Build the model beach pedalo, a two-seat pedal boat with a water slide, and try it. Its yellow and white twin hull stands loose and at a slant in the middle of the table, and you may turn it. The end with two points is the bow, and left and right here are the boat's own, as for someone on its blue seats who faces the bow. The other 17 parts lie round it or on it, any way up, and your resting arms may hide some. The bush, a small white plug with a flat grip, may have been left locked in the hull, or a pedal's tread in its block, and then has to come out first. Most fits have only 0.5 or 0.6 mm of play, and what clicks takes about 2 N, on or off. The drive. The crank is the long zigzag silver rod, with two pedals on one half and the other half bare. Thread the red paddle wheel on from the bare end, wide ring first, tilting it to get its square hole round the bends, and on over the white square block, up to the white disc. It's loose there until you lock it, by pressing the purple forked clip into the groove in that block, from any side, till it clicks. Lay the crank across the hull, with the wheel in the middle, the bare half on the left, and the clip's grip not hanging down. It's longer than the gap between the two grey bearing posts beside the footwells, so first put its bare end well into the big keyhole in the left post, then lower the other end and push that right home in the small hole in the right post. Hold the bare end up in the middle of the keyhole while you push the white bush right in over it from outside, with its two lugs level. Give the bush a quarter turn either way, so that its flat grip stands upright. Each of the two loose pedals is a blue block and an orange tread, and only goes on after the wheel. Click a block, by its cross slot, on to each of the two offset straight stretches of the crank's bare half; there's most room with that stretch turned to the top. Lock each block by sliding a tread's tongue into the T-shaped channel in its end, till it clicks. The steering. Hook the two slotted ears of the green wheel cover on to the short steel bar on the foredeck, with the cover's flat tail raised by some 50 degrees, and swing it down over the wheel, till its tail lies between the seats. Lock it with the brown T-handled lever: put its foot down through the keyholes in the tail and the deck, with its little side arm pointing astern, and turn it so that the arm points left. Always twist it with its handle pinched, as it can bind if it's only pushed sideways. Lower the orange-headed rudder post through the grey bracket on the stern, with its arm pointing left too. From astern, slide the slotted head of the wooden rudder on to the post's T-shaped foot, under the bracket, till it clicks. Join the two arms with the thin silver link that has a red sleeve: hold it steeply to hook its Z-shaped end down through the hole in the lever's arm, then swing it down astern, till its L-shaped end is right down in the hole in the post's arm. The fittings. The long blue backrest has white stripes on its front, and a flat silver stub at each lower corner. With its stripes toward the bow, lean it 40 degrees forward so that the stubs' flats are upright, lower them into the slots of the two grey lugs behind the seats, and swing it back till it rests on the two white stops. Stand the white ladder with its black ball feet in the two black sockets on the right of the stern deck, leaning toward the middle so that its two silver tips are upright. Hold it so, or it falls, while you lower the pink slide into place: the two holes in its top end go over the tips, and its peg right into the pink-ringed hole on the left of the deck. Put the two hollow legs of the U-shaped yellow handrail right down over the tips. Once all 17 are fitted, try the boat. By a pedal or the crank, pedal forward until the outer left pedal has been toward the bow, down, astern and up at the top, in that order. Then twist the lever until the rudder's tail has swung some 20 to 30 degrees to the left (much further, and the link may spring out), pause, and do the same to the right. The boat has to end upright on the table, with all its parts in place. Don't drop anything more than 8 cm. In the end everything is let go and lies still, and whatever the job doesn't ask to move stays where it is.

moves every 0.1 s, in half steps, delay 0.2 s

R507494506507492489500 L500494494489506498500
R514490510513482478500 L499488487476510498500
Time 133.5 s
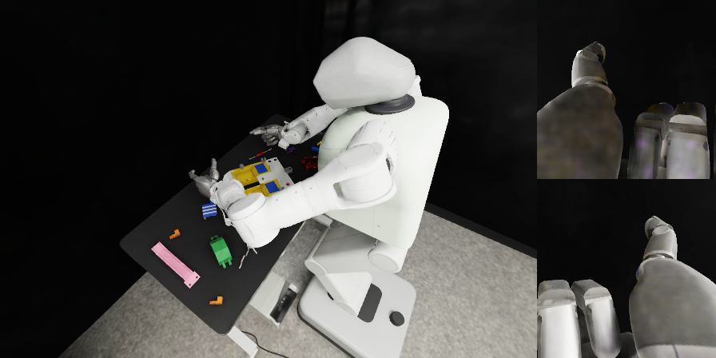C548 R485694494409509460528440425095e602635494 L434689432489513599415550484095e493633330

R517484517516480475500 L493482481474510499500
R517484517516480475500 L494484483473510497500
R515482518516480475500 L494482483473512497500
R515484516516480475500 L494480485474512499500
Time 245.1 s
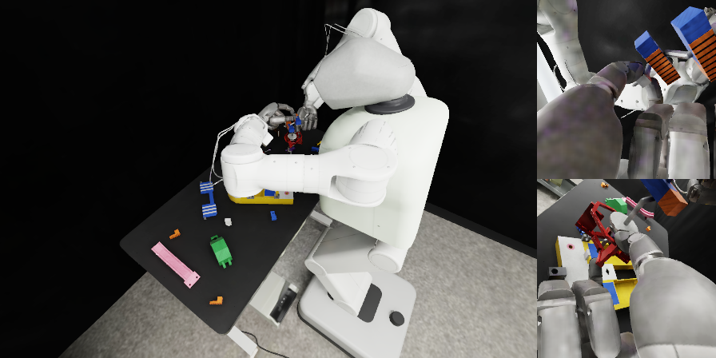C548 R536669467472514405474404493030e591570488 L528640458595526516483505598011e487610351

R491494499498500511490e485496489
R496498500496500519490e490502497
R499500498495498521490
R502502499493500522490
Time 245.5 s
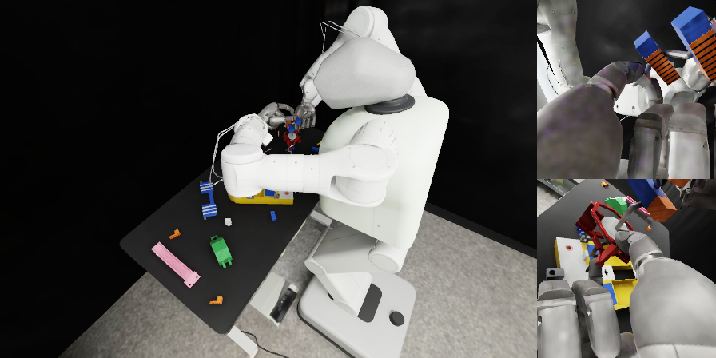C548 R534667467473514405475403493030e587567484 L528640458595526516482505598011e487610351

R502502499493500522490
R502502499493500522490
R502502499495500521490
R500500500496500512490
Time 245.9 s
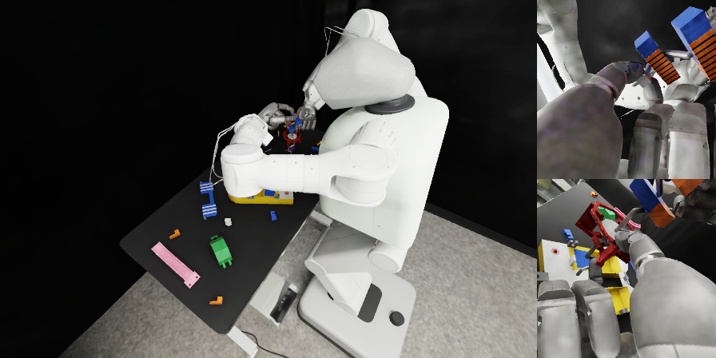C548 R534667467472506404491400496030e590570487 L528640458595526516482505598011e487610351

hold
hold
hold
hold
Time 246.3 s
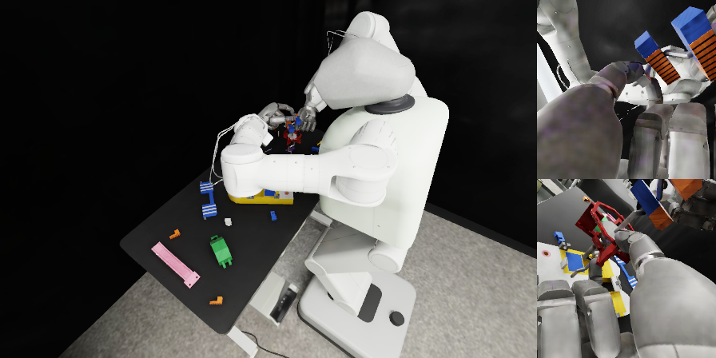C548 R534667467471502404499400498030e592573490 L528640458595526516482505598011e487610351

hold
R500500500500502500490
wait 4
R500494500
R500490500
R500488500
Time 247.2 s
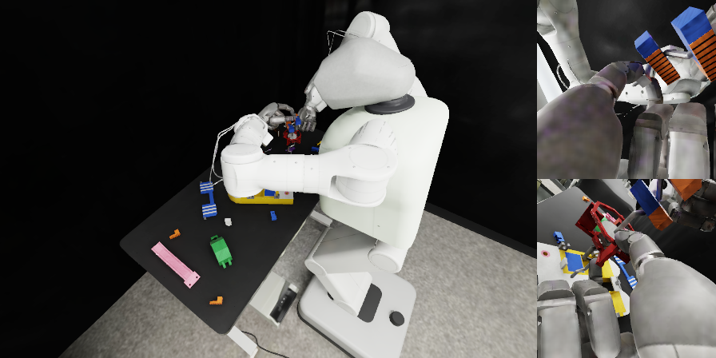C548 R534667467471502404499400499030e593572490 L528640458595526516482505598011e487610351

R500486500
R500486500
R500488500
R499492498
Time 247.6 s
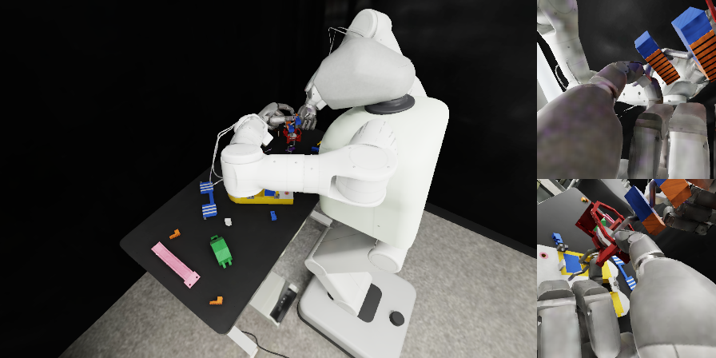C548 R534664467470502404499400498030e594571489 L528640458595526516482505598011e487610351

hold
hold
hold
L500500500500500500522
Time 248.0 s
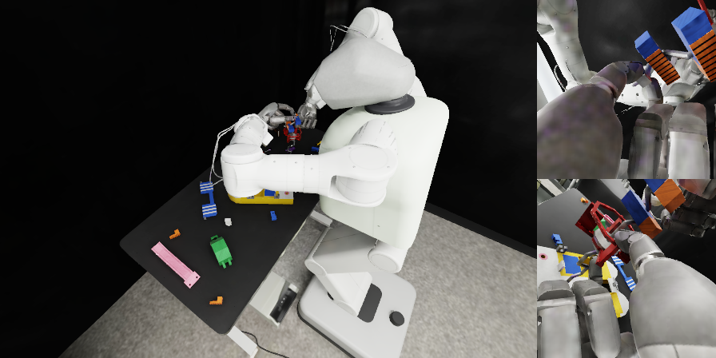C548 R534663467470502404499400498030e594570489 L528640458595526516482505598011e487610351

L500500500500500500522
L500500500500500500514
hold
hold
hold
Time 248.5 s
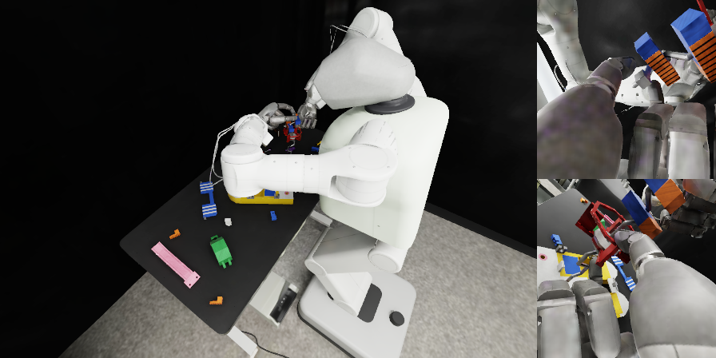C548 R534663467470502405499400498030e594570489 L528640458595526516482505598026e487610351

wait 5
L500488500
L500476500
L500478500
L500478500e500518489
L500472500e499522487
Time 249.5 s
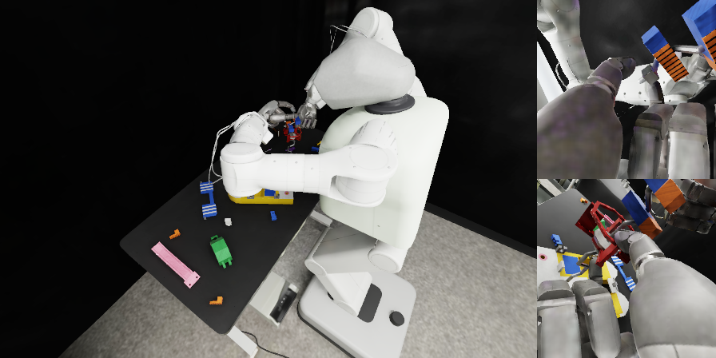C548 R534663467470502405499400498030e594570489 L528636458595526516483505598026e487609351

L497480499
L498490501
L500498500
hold
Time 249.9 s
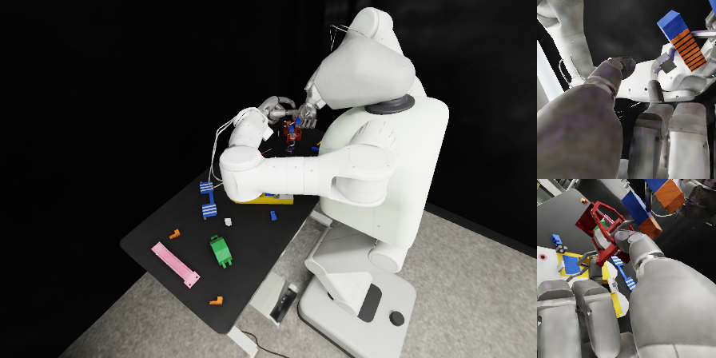C548 R534663467470502405499400498030e594570489 L528632458595526516483505598026e487611349

hold
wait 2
L492498490499496496524
L484498480496492491524
L481498477494492489512
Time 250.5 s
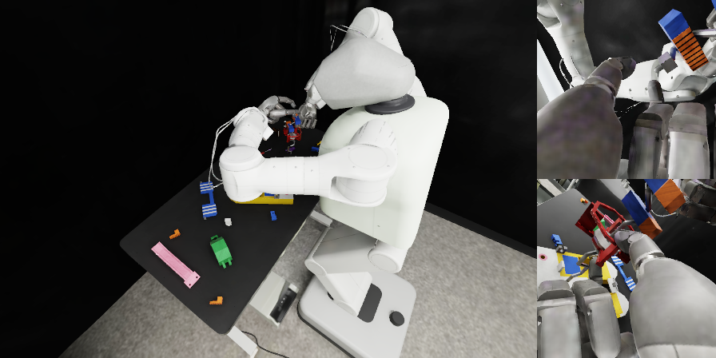C548 R534663467470502405499400498030e594570489 L528632457595525516482506598038e486611347

L481498479494492489500
L481498477496492489500e503524463
L488500485497494493500e503526473
L488502485495494491500
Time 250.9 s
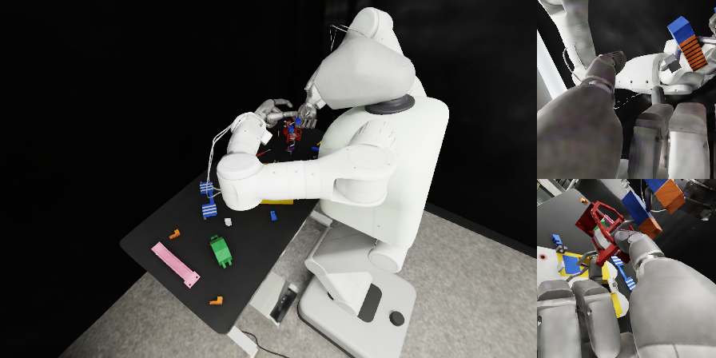C548 R534663467470502405499400498030e594570489 L524631453596518521476511597049e486612341

Re513504506 L486498480494492489500
Re514504508 L483500477494490489500
R501502502 L481500477496490489500
L481500479496492489500
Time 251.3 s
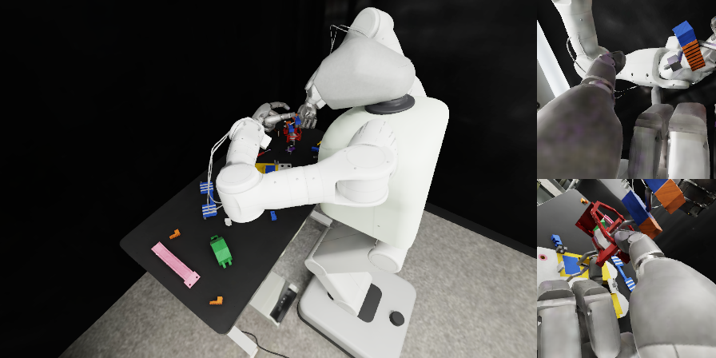C548 R534663467470502405499400499030e595570489 L521632449596513526472517595049e487615335

L481500479493490488500
L481502477493490488500
L481502477493490488500e508512465
L481502479492488486500e510510464
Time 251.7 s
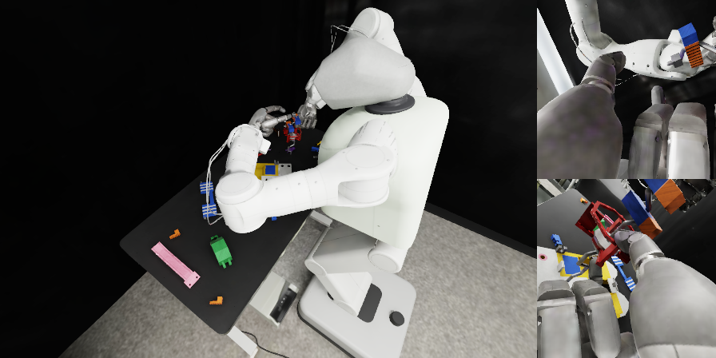C548 R534663467470502404499400499030e595570490 L517632444595505532467523592049e488615328

L487504483494492489500
L487504483495492491500
L485504482492490486500
L481508479492486484500
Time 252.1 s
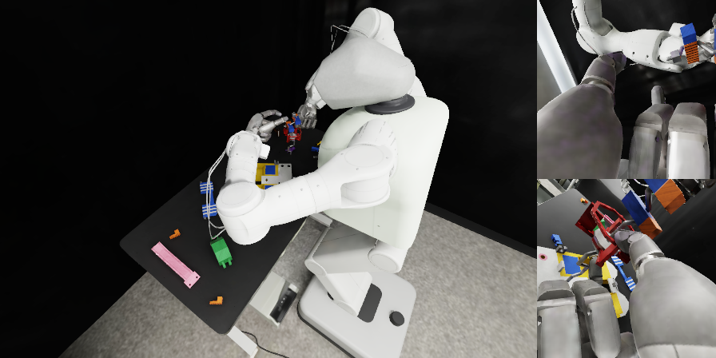C548 R534663467470502404499400499030e596570490 L514632441592499538464531588049e489616322

L485506482493490488500
Re510502505 L485510484492488486500
Re510502505 L485512482491486482500
L485514482491486482500
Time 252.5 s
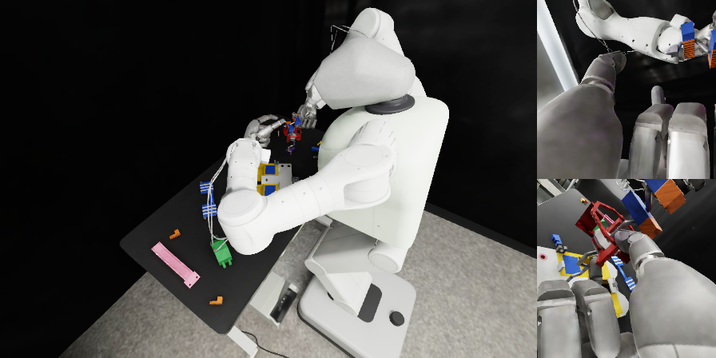C548 R534663467471502404499400498030e596570490 L511633437588491547460540583049e491616316

R502502489502506499490 L489512487492488486500
R502506476504514499490 L490512491493490488500
R501506474502516499490 L491512493493490488500
R503506473502516499490 L493512492493490488500
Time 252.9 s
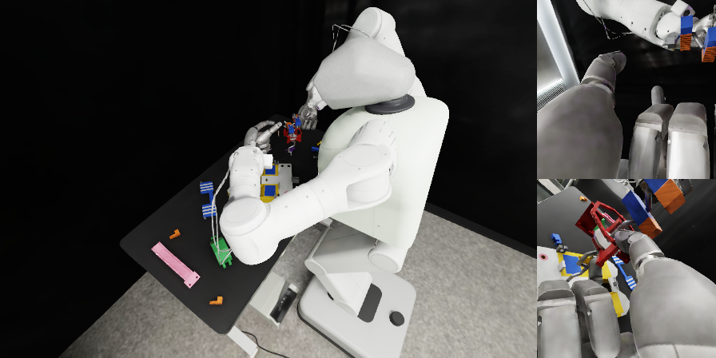C548 R535664465467503406498400497030e597570490 L509636434583485554458548577049e493617311

R502506476501514497490 L493510492496492489500
R492506479501516497490 L491510493496490489500
R486508480503518497490 L490512491492488486500
R483508479503518497490 L492514490492488484500
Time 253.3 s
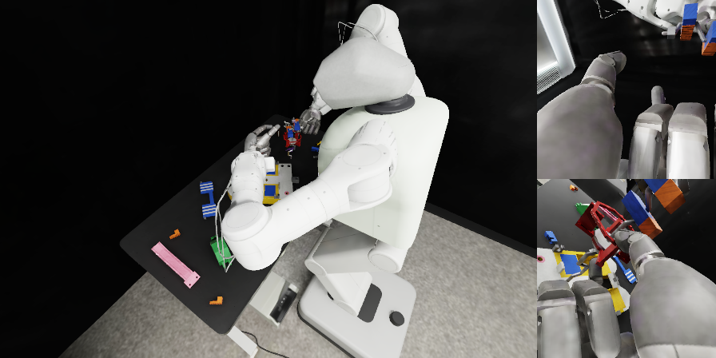C548 R534666459455505411496400496030e598568489 L507638433576480562457556571049e494617308

R484506480504516499490 L492514490493490488500
R483506483502516499490 L492514490493490488500
R479508484501518497490e482498492 L490512491492488486500
R477510485503518497490e477498491 L491514493492488486500
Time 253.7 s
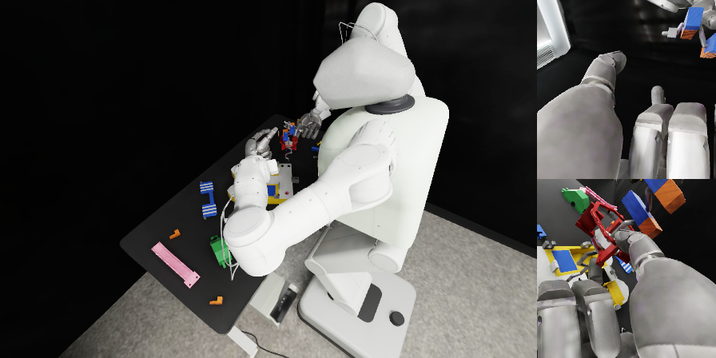C548 R531667455444508418494400494030e597567488 L505641431569476569458564564049e496617305

R477508483503518497490 L491514493493490488500
R488504490501510497490 L495508493495494493500
R488504490501510497490 L495508493497494493500
R479508489501514497490 L493510494495490487500
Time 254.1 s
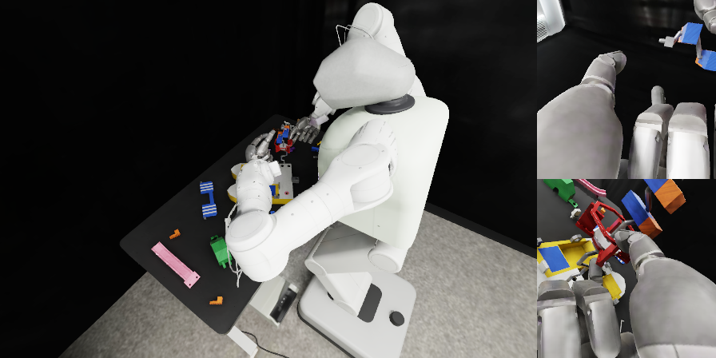C548 R527669453435511425491401493030e593567486 L504643429561474574460571558049e497617303

R476508488501516497490 L491512493492490486500
R476508488501516497490 L490512491493490488500
R483506489502512499490 L493510494495492491500
R482506492502510499490 L496508495495494491500
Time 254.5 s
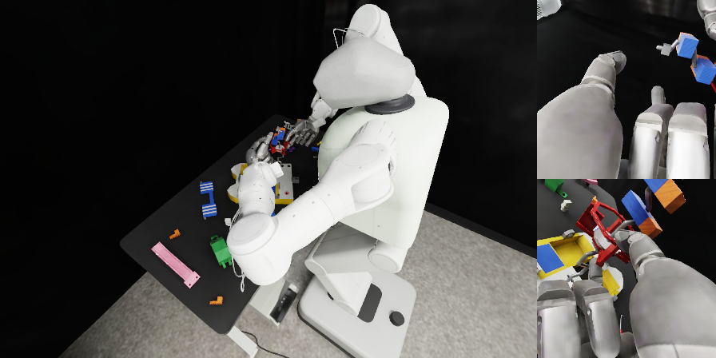C548 R522670451427513433489401493030e590568486 L502646428553472580463577552049e498617301

R476506492501512497490 L495510493494492489500
R474506493501514497490 L493512492496490489500
R476506492501516497490 L493510492496490489500
R476506492501514497490 L493510494494492489500
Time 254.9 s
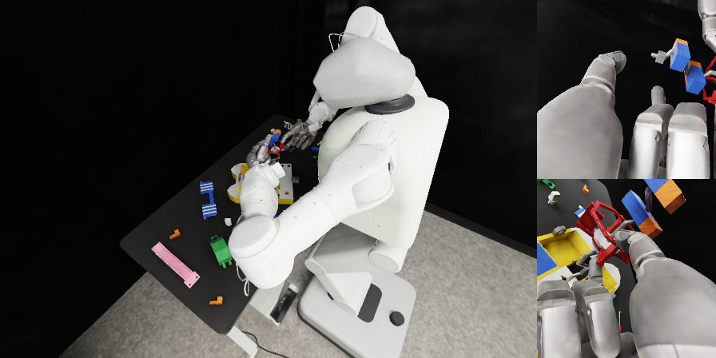C548 R518672450422514439488401492030e588569486 L501647426547471583465581548049e499616300

R485504495499508498490 L495506498496496495500
R484504497500506500490 L497504497498496494500
R475504501502508499490 L496506495497494493500
R473504502501510497490 L494508496495494493500
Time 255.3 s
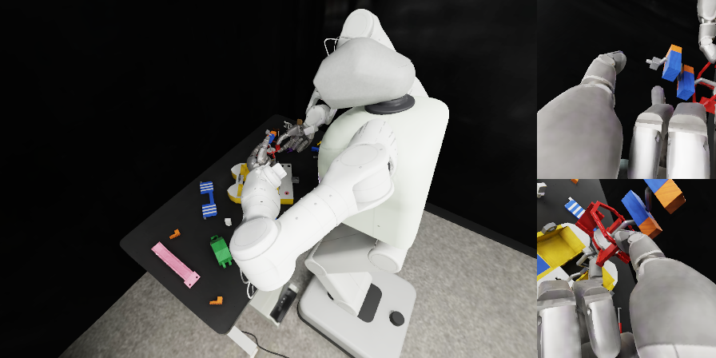C548 R513673449417516447486401493030e584571485 L500649425541471586469585543049e500616298

R472504500499510498490 L494508496495494493500
R472504500499510498490 L496508495497494493500
R473504502501510497490 L496508495497494493500
R473504502502510499490 L497508497495494493500
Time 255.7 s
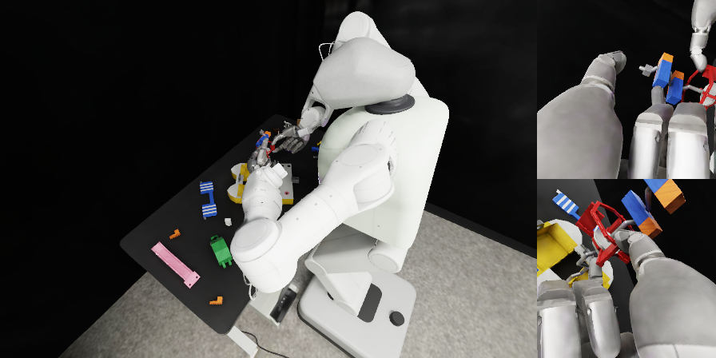C548 R507674449413517454484402493030e581573484 L499651424535471589471587539049e501616298

R480502499500506500490 L497504497496496495500
R493500498 L494512496495490487500
L492522495490484480500
Re496496495 L493522494491486482500
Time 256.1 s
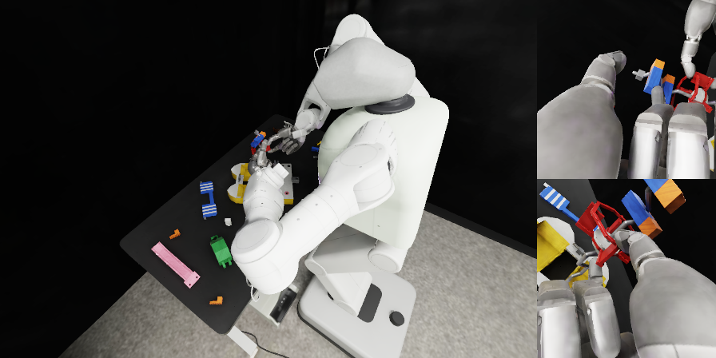C548 R503675450411518458484402492030e578575483 L498652424530472591475590536049e501616297

Re496496495 L495520498492486484500
L496524500491486482500
L498526501491486482500
L500526504492486484500
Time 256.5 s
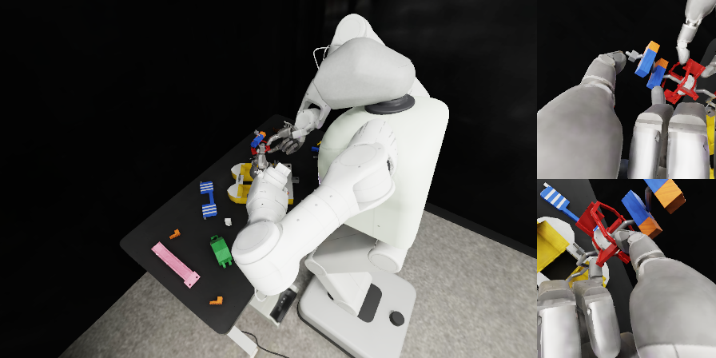C548 R503675450411518458484402493030e578574483 L496658423515476596485595526049e501617297

L503526507492488486500
L503526507492490486500
L503522507493490488500
L503522507493490488500
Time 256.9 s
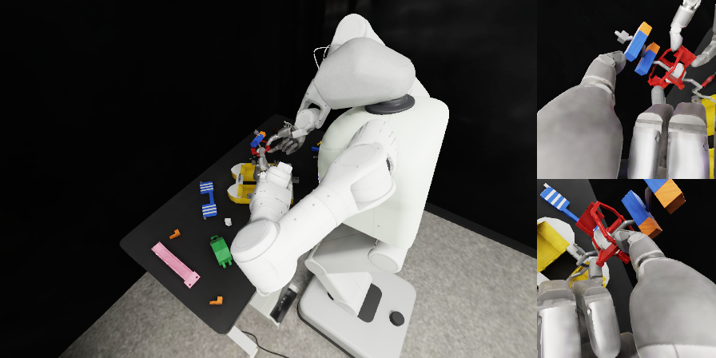C548 R503674449411518458484402493030e578574483 L497664424503481598495598519049e500620300

L504520509496492489500
L503518507496492491500
L503518507495494491500
L503516507495494491500
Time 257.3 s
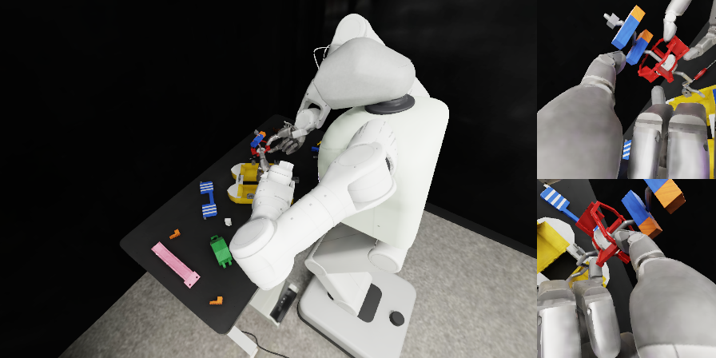C548 R503674449411518458484402493030e578574483 L497668425495485599502599515049e499622302

L502514506497494493500
L501510504499496496500
L501508504499496496500
L501510504498496494500
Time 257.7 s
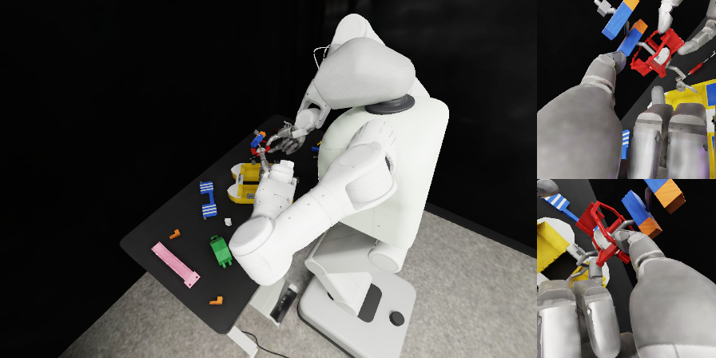C548 R503674449411518458484402493030e578574483 L497671427491488599506599512049e499625305

L501510504496496495500
L501508504497496497500
L501508504499498496500
L501508504499498496500
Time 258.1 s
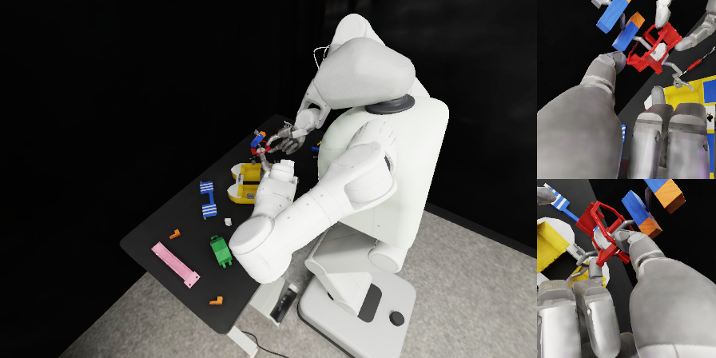C548 R503674449411518458484402493030e578574483 L498673427487491599509599511049e498626306

L501506504499498496500
L501506502499498496500
L499506503499496496500e506516500
L499506503e506518500
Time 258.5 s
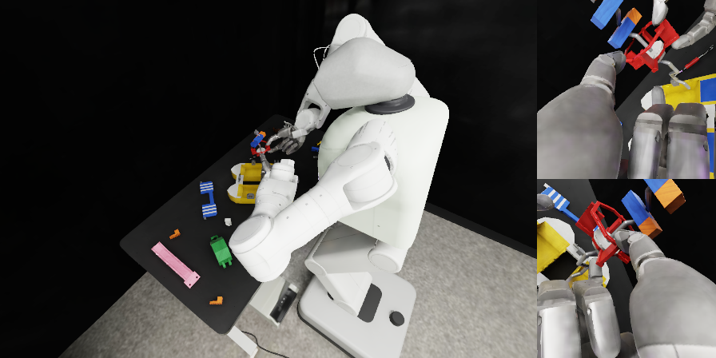C548 R503674449411518458484402493030e578574483 L498674428486492599512599510049e498627307

L503508501497498499500
L501506504497498497500
L501506504
L501506502499498498500
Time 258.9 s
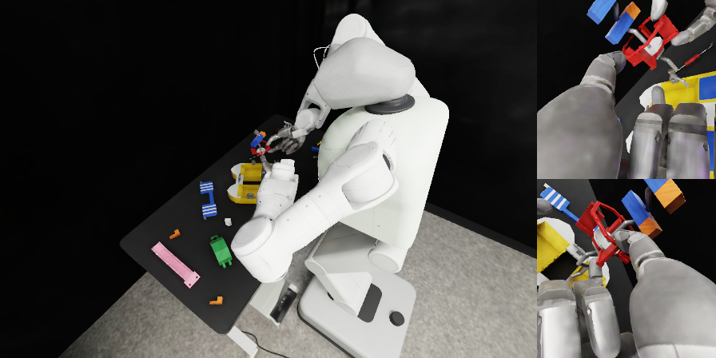C548 R503674449411518458484402493030e578574483 L498676429484494598514599508049e499629307

L501506502499496496500
L501506504
hold
Le507510497
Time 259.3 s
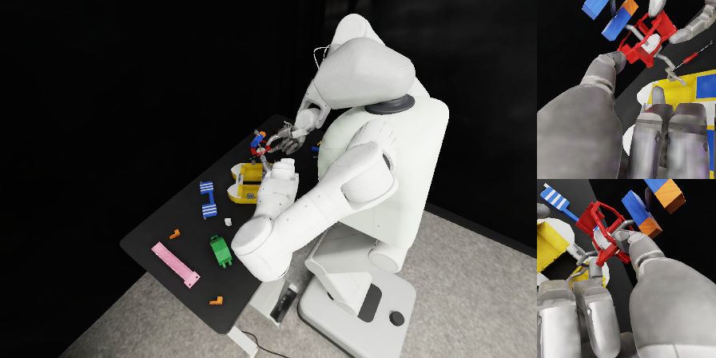C548 R503674449411518458484402493030e578574483 L499677429482495598516598508049e499631308

Le507510495
hold
hold
hold
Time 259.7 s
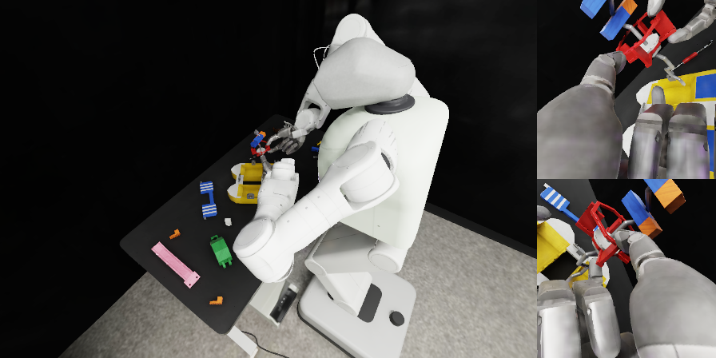C548 R503674449411518458484402493030e578574483 L499677429482495598516598508049e500632308

L497498508500500500491
L495498515500500500491
L496498517
L497500514
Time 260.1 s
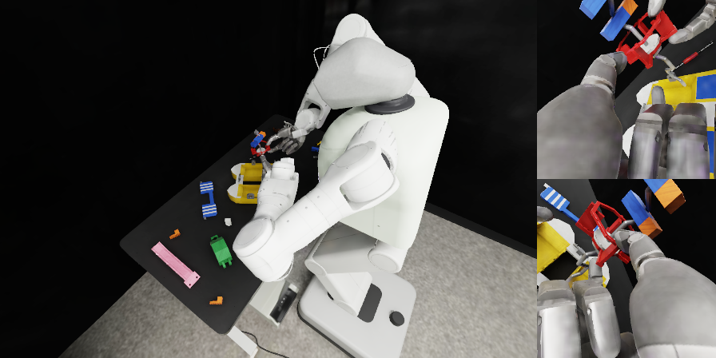C548 R503674449411518458484402493030e578574483 L498677431482495598516598508042e499632309

L499500513
L498498511
L498498511
L497498510
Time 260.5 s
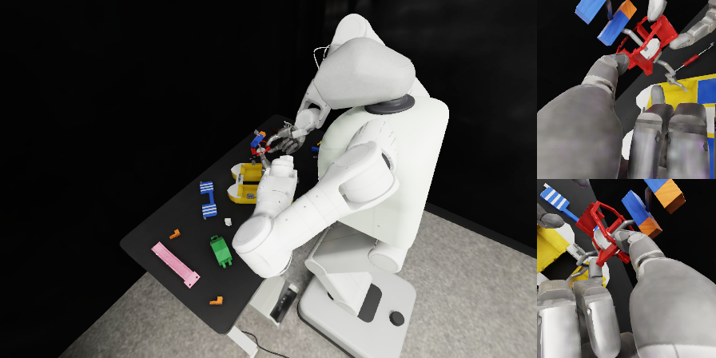C548 R503674449411518458484402493030e578574483 L498677433482495598516598508042e499634311

L497498510e506512504
L498500507e505514502
L500502506
L498500507
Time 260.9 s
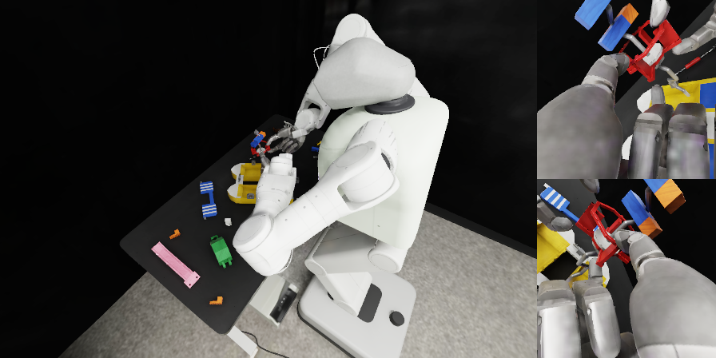C548 R503674449411518458484402493030e578574483 L497677435482495598516598508042e499635313

L498500507
L498500507
L500498504
L500498504
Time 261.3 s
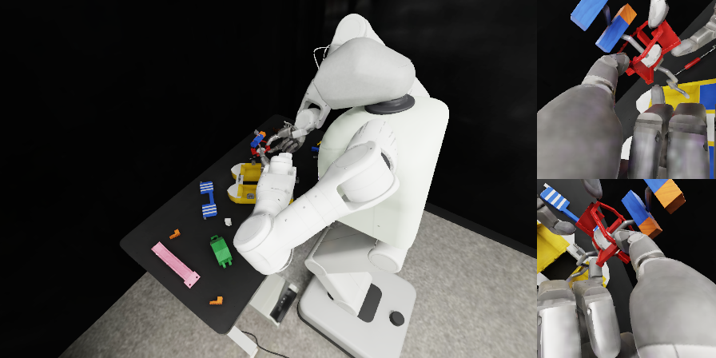C548 R503674449411518458484402493030e578574483 L497677437482495598516598508042e499636314

L498500507
L498500507
L498500507
L498500507
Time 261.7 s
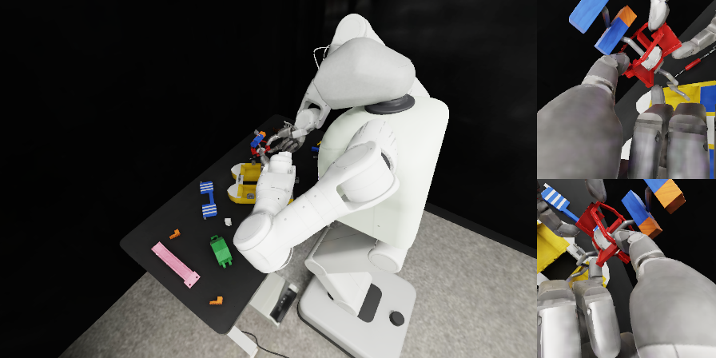C548 R503674449411518458484402493030e578574483 L496677438482495598516598508042e499636315

L500498504
L499498503
hold
hold
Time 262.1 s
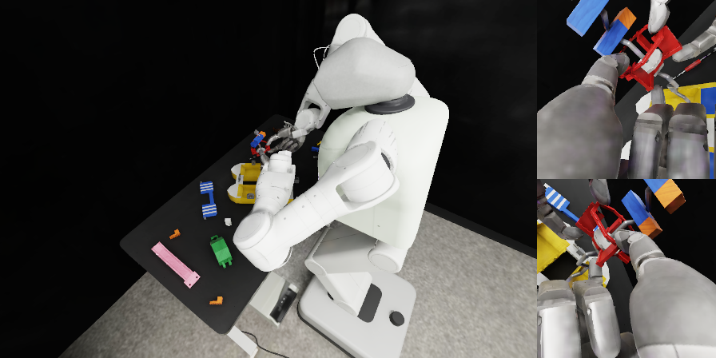C548 R503674449411518458484402493030e578574483 L496676439482495598516598508042e498637316

hold
L500500500500500500474
L500500500500500500474
L500500500502500499488
L500500500502500499488
L500500500500500500488
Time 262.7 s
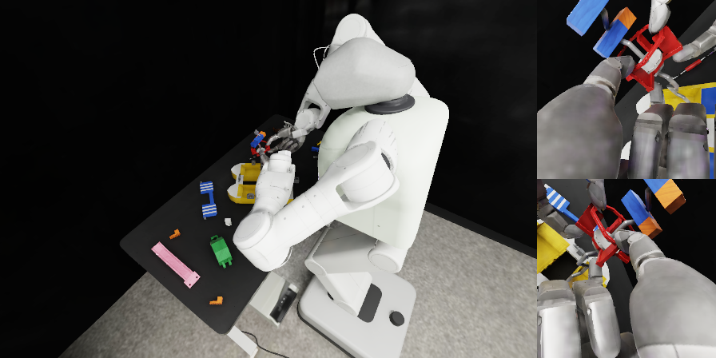C548 R503674449411518458484402493029e578574483 L496676439482495598516598508031e498637316

hold
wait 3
R500500500500500500520
R500500500500500500520
R500500500500500500512
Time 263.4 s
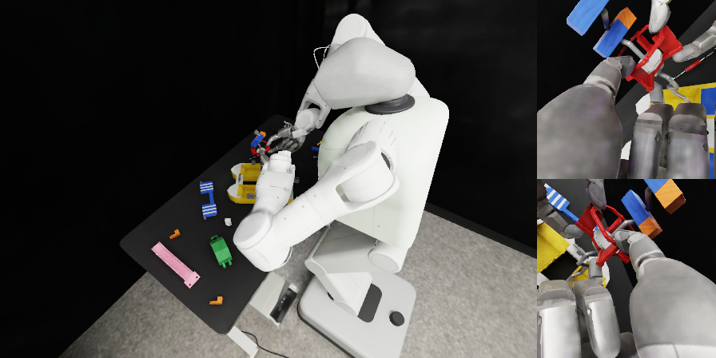C548 R503674449411518458484402493031e578574483 L496676439482495598516598508031e498637316

hold
hold
hold
hold
